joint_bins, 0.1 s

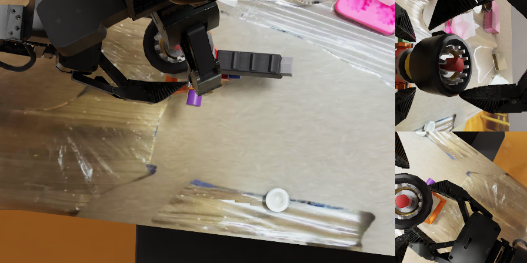R joints -103 -19 129 -112 -54 30 24, 308 7 160, -15 25 -96, 88 48 -1, 93. L joints -64 46 -119 -88 42 -20 -21, 311 7 103, -5 -85 -52, -100 7 -2, 71. Camera 146 -210 901, 8 25 -96, 2 -97 -25

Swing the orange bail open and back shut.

128 128 128 128 128 128 128 250 128 128 128 128 128 128 128 194
